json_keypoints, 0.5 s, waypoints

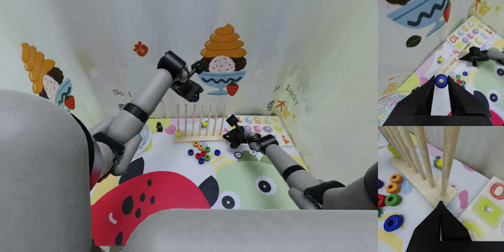R 614 -114 23, 54 58 -61, 72 -69 -1, 0. L 630 43 254, 42 -40 -82, -70 -71 -1, 28. Base. Camera 64 58 674, 69 1 -72, 1 -100 0
{"right": {"points": [549.4, -183.0, 96.3, 607.2, -106.8, 23.1, 621.6, -120.6, 22.8]}, "left": {"points": [580.2, 90.7, 352.4, 613.4, 25.8, 254.1, 647.1, 60.0, 254.6]}, "base": [0.0, 0.0, 0.000]}

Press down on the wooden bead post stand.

{"right": {"points": [550.1, -184.1, 93.7, 608.2, -107.9, 20.9, 622.7, -121.7, 20.8]}, "left": {"points": [584.0, 93.2, 342.7, 627.7, 38.6, 244.7, 641.8, 52.8, 245.1]}}
